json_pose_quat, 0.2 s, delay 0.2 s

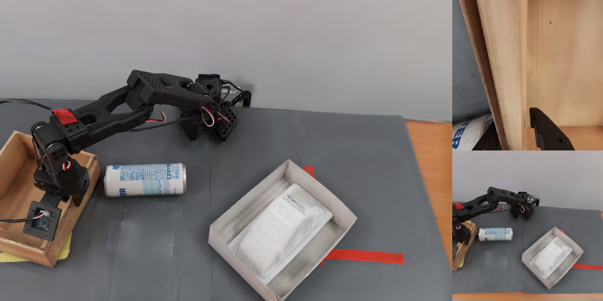R 165 -223 53, 3 -1 -100, -30 -96 0, 9. Camera 492 -42 686, -55 9 -83, 3 100 9
{"arm": {"position": [0.165, -0.223, 0.053], "rotation": [0.003, 0.989, -0.150, 0.016], "gripper": 0.009}}

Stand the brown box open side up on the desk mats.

{"arm": {"position": [0.180, -0.229, 0.081], "rotation": [0.027, 0.987, -0.151, 0.042], "gripper": 0.000}}
